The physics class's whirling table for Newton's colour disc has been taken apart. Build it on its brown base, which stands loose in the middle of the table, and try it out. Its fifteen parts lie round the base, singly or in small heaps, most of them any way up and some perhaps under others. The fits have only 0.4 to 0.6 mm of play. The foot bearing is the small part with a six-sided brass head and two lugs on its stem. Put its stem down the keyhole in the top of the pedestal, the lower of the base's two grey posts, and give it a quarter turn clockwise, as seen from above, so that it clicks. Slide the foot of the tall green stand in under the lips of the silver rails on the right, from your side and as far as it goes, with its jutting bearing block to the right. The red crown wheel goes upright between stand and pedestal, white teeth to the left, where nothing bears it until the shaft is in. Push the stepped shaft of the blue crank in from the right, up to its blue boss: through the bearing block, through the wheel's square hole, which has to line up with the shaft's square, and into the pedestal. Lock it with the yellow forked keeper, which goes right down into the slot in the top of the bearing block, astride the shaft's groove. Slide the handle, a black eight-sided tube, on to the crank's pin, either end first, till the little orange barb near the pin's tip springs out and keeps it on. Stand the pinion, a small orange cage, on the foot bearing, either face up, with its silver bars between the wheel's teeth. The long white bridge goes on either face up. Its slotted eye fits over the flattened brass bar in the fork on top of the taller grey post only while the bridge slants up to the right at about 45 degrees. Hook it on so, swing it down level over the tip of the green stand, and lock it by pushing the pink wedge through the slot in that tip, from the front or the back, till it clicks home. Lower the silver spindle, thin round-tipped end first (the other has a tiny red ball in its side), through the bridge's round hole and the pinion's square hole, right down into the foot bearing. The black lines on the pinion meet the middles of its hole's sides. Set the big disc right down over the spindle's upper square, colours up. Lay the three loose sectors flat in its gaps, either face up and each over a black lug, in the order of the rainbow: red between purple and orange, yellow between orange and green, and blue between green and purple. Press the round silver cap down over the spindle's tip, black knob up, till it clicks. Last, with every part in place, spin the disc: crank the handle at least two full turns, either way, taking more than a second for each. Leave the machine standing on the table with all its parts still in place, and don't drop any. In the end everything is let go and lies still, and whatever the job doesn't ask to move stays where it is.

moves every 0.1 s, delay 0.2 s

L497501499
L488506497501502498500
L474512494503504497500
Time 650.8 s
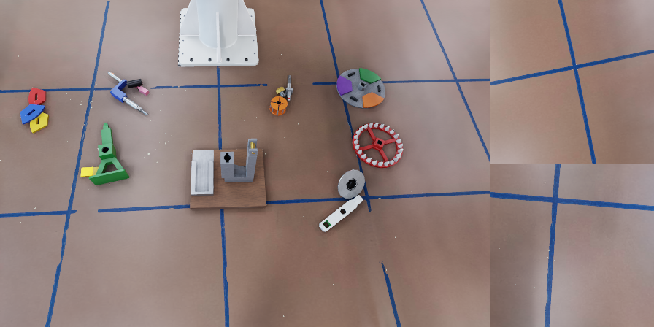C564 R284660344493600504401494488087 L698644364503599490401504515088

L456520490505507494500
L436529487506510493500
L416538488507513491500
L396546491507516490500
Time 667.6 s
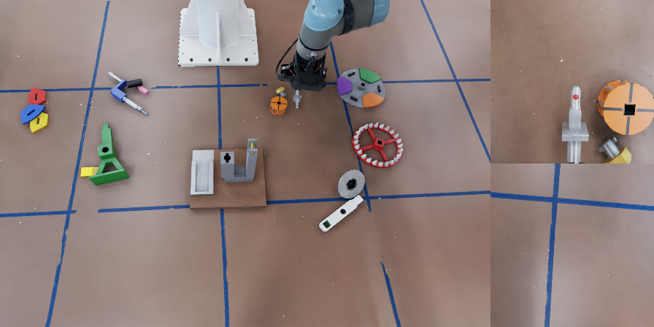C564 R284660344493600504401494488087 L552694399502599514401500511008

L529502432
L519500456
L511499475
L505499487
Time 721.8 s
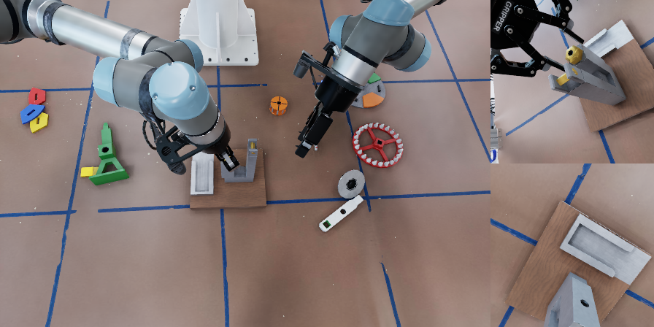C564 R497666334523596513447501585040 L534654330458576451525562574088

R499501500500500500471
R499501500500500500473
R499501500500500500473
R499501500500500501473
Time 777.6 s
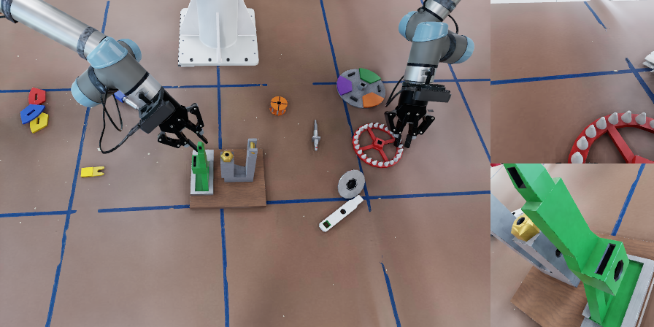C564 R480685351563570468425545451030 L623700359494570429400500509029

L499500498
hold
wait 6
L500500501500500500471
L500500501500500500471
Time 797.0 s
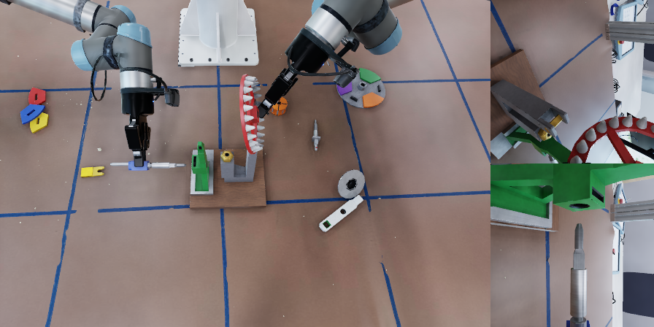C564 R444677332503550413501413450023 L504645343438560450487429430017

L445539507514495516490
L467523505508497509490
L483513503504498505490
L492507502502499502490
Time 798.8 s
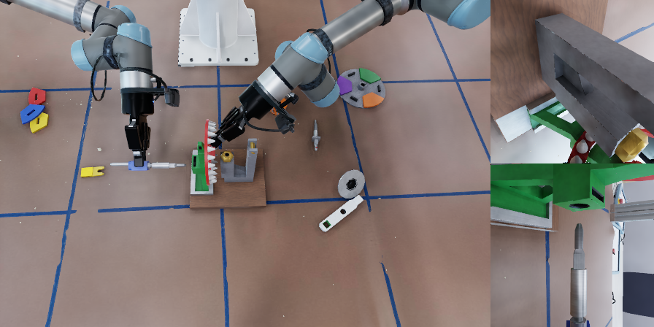C564 R444677332503550413501413450023 L486677345431556455503440420017

L501519502
L501509501
L500504501
hold
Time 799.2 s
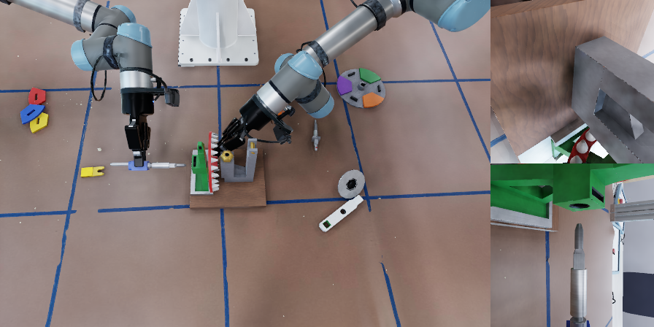C564 R444677332503550413501413450023 L487686345431556455504441419017

hold
hold
hold
hold
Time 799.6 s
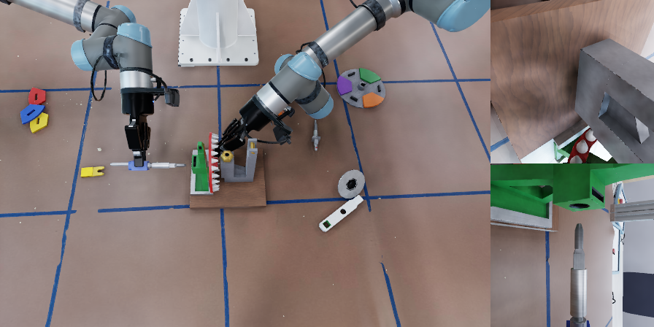C564 R444677332503550413501413450023 L487687346431556455504441419017

L502500499
L503500499
L504500499
L505500499
L506501499
L505501499
L504502499
L503502499
L503503499
L503504498
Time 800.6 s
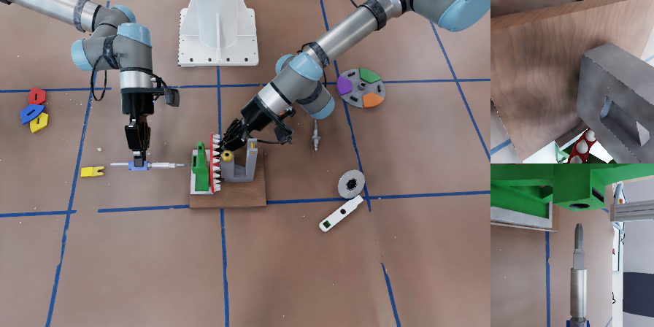C564 R444677332503550413501413450023 L488687346431556455504441419017

L502504499
L502504499
L501504499
L501504499
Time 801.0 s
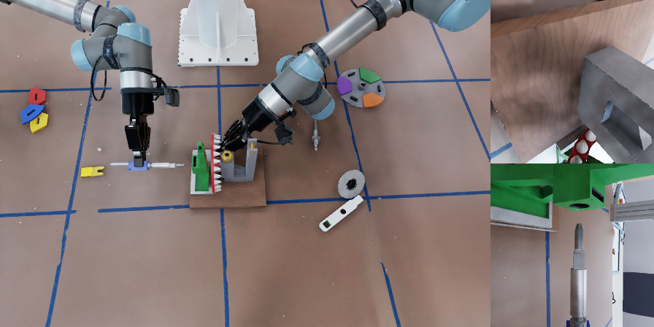C564 R444677332503550413501413450023 L488688346431556455504441419017

L501503499
L500502499
L500502500
hold
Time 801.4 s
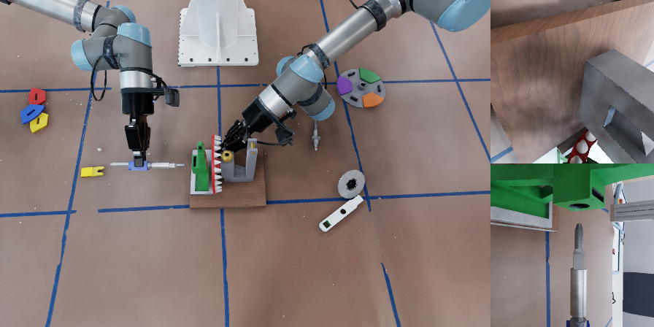C564 R444677332503550413501413450023 L489689345431556455504441419017

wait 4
R500500500500499499490
hold
R504499500
R507499500
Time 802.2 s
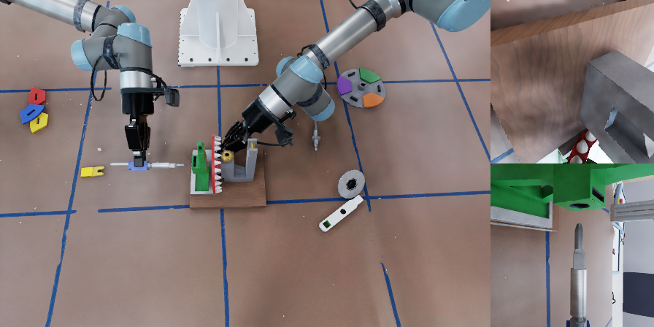C564 R444677332504550414501413450023 L488689345431556455504441419017

R510499500
R513499500
R514500501
R514500501
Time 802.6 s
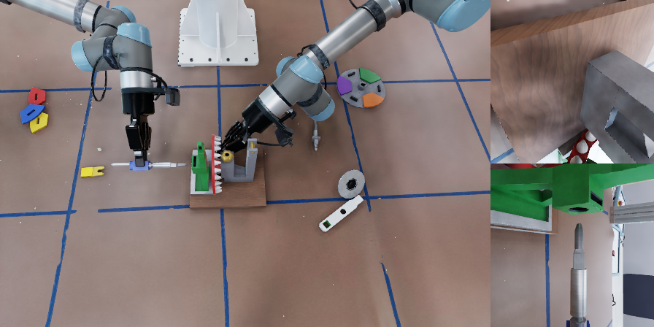C564 R445677332505550414501413450023 L488689345431556455504441419017

R515500501
R515500502
R515500501
R515500502
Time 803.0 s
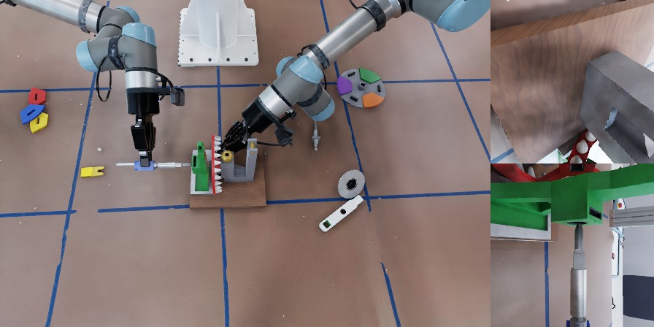C564 R449677332505550414501413450023 L488689346431556455504441419017

R512501501
R511501501
R511501501
R509500501
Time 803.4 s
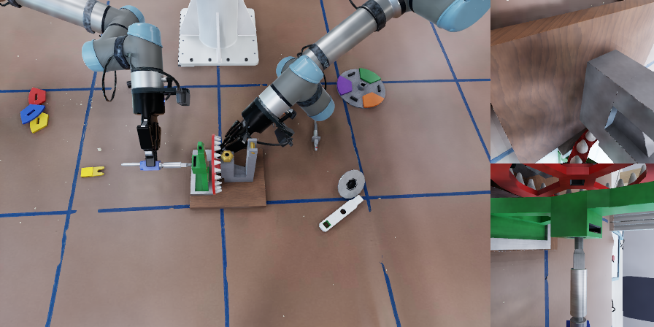C564 R451677332505550414501413450023 L488689346431556455504441419017

R510500502
R509500502
R509500502
R508500501
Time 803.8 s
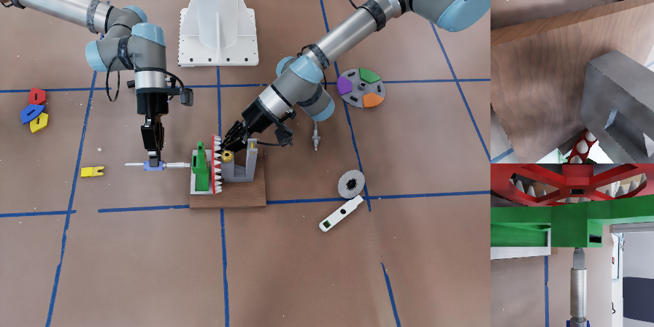C564 R454677332505550414501413450023 L488689346431556455504441419017

R508500501
R507500501
R507500501
R507500501
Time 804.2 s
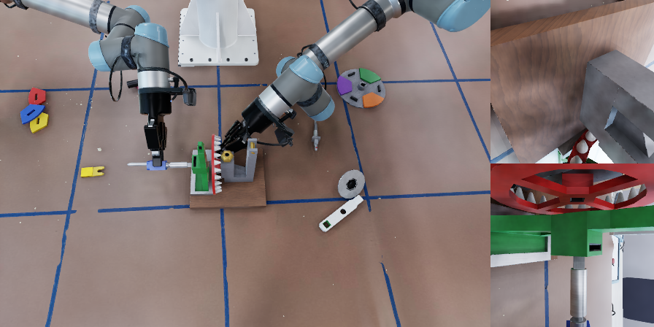C564 R455677332505550414501413450023 L488689346431556455504441419017

R506500501
R505500501
R505500501
R505500501
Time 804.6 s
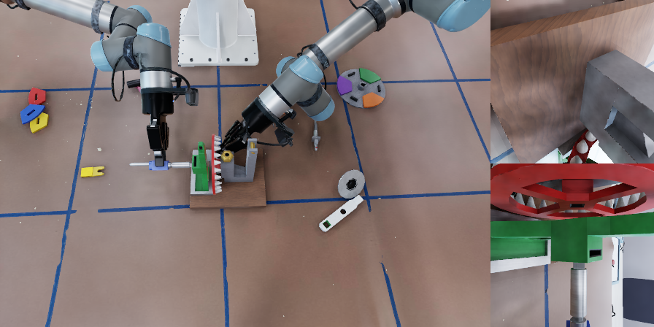C564 R456677332505550414501413450023 L488689346431556455504441419017

R505500501
R505500501
R505500501
R505500501
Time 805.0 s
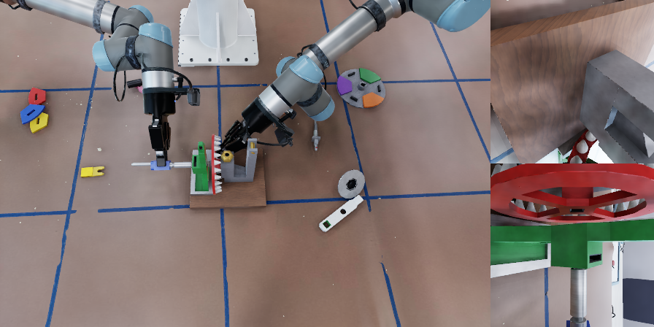C564 R458677332505550414501413450023 L488689346431556455504441419017

R505500501
R504500501
R504500501
R503500501
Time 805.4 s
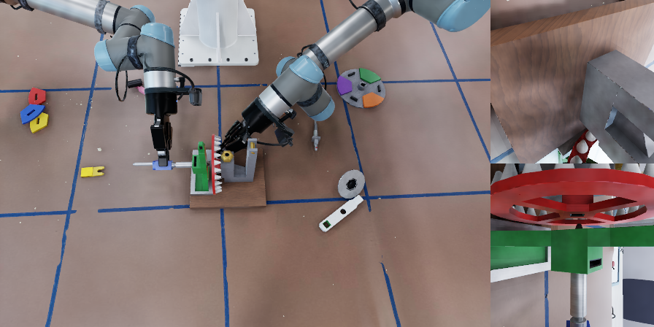C564 R458677332504550414501413450023 L488689346431556455504441419017

R503500501
R502500501
hold
hold
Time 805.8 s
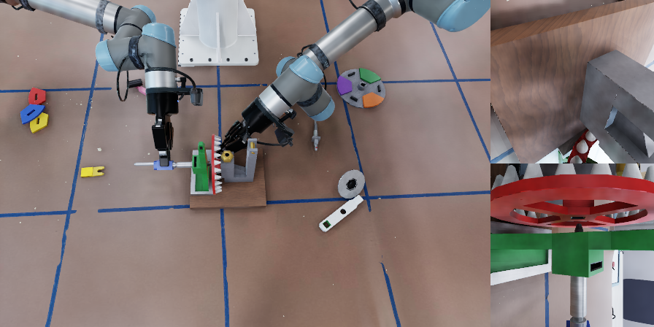C564 R459677332504550414501413450023 L488689346431556455504441419017

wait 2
R501500500
R502500500
R503500500
R503500500
R503500500
R503500500
R503500500
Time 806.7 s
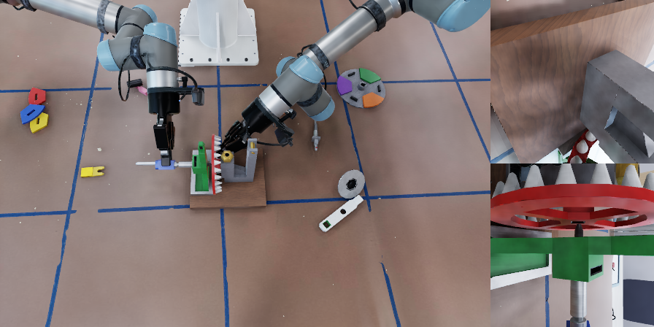C564 R460677332505550414501413450023 L488689346431556455504441419017

R503500500
R503500500
R503500500
R503500500
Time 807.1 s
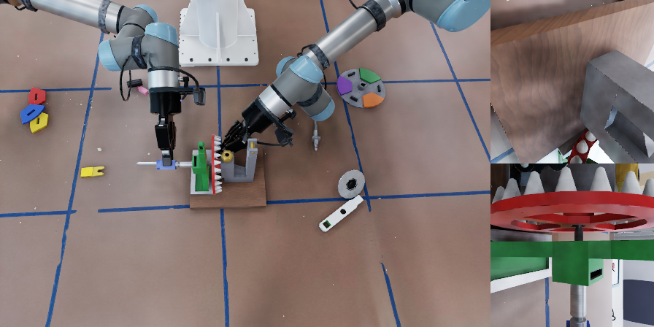C564 R461677332505550414501413450023 L488689346431556455504441419017

R504500500
R504500500
R504500500
R503500499
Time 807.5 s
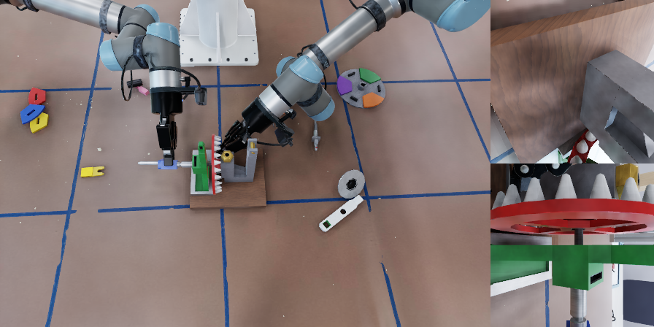C564 R462677332505550414501413450023 L488689346431556455504441419017

R503500499
R503500499
R503500500
R503500500
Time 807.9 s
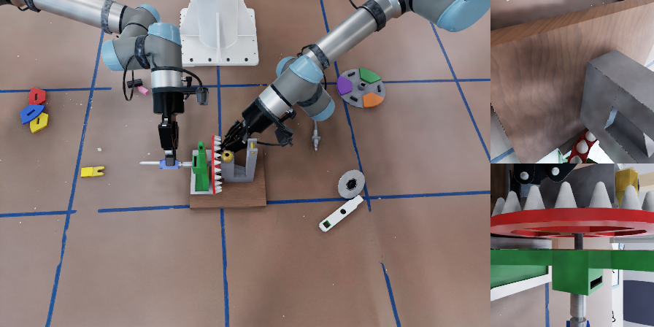C564 R463677332505550414501413450023 L488689346431556455504441419017

R503500500
R503500500
R503500500
R503500500
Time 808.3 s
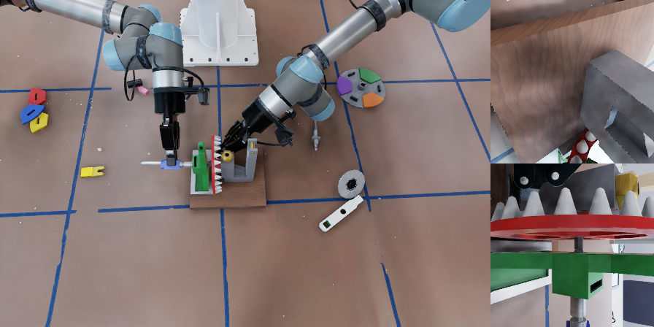C564 R463677332505550414501413450023 L488689346431556455504441419017

R503500500
R504500500
R504500500
R503500500
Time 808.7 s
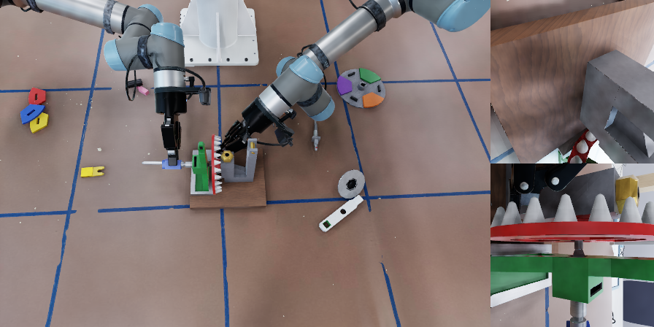C564 R464677333505550414501413450023 L488689346431556455504441419017

R503500499
R503500499
R503500499
R503500500
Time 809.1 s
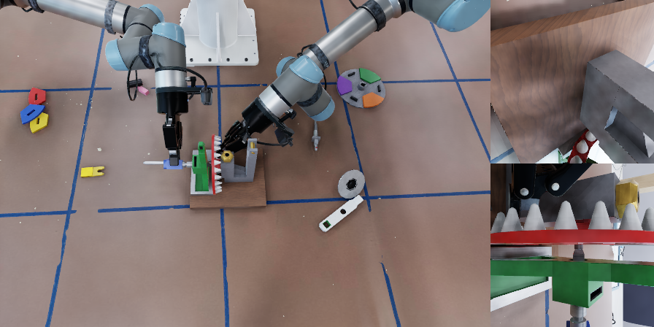C564 R465677333505550414501413450023 L488689346431556455504441419017

R503500500
R503500500
R503500500
R504500500
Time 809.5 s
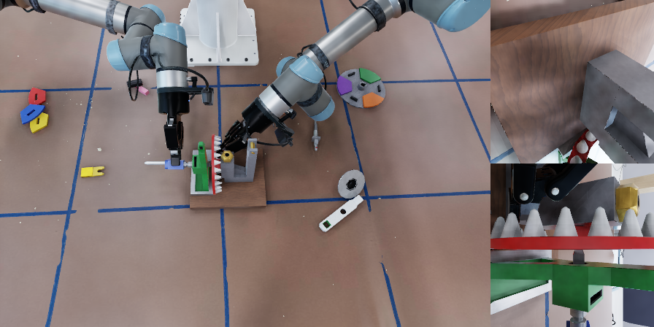C564 R466677333505550414501413450023 L488689346431556455504441419017

R503500500
R504500500
R504500500
R503500500
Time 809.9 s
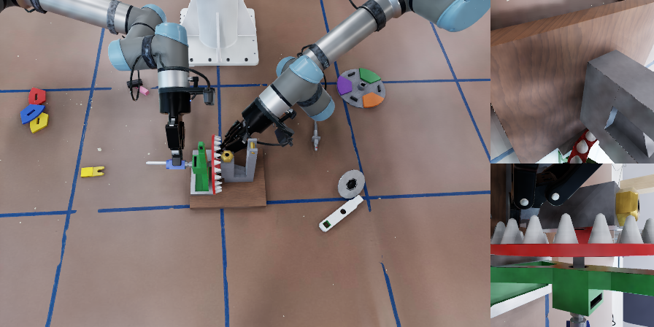C564 R467677333504550414501413450023 L488689346431556455504441419017

R503500499
R503500499
R503500499
R504500499
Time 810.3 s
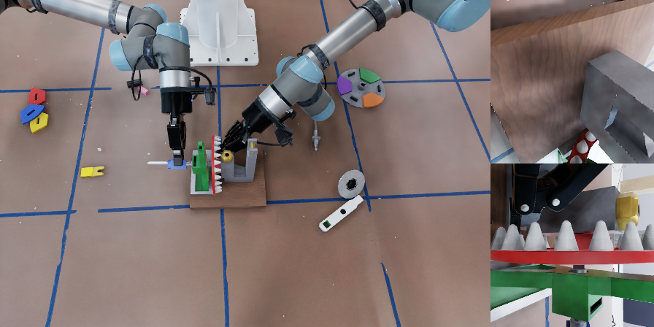C564 R467677333505550414501413450023 L488689346431556455504441419017

R504500499
R503500500
R502500500
hold
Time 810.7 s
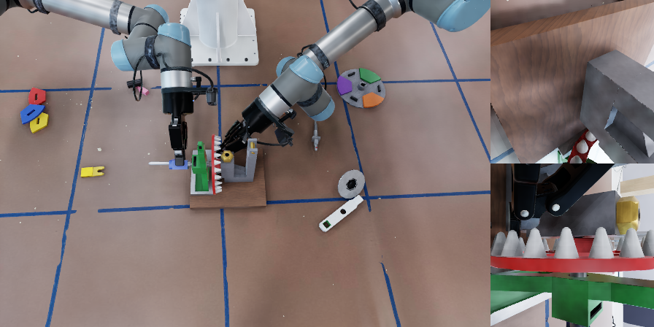C564 R468677333505550414501413450022 L488689346431556455504441419017

hold
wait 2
L500500500501500500514
L500500500501500500510
L500500500500500500510
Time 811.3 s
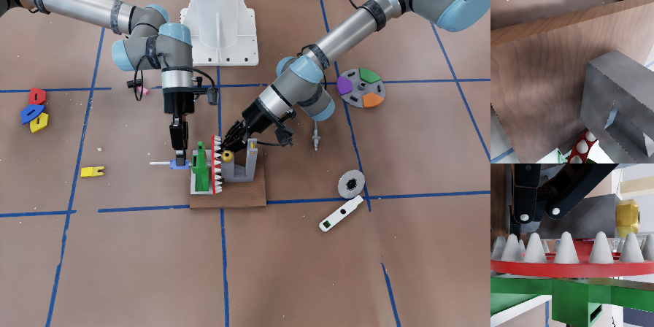C564 R469677333505550414501413450022 L488689346431556455504441419017

L500500500500500499510
hold
hold
hold
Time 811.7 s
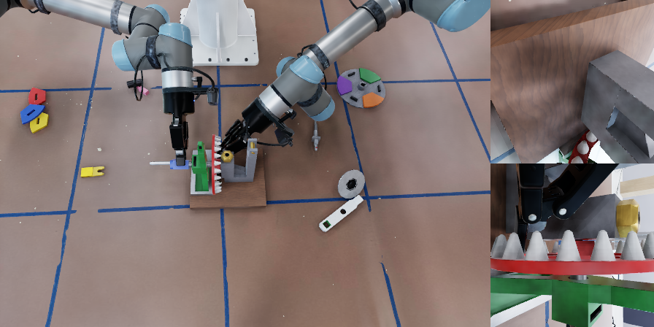C564 R469677333505550414501413450022 L488689346431557455504441419027

hold
hold
hold
hold
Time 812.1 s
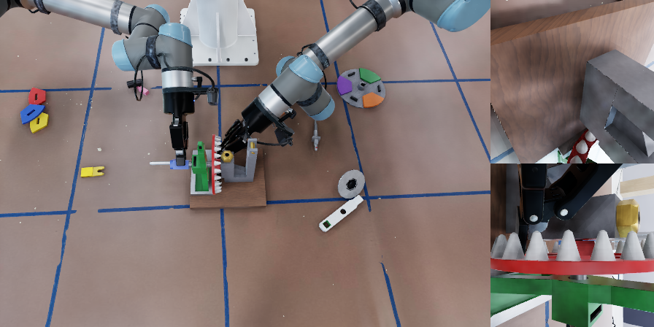C564 R469677333505550414501413450022 L489689345431557455504441419027

hold
L510492507
L521483514500500501500
L520484513
L516487511
L509492507
L505496504
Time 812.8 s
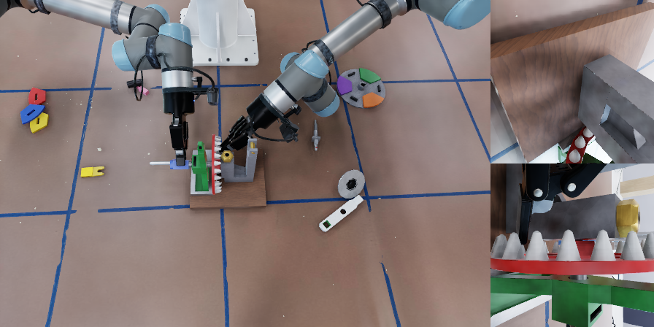C564 R469677333505550414501413450022 L493686348431557455504441420027

L502498502
hold
hold
hold
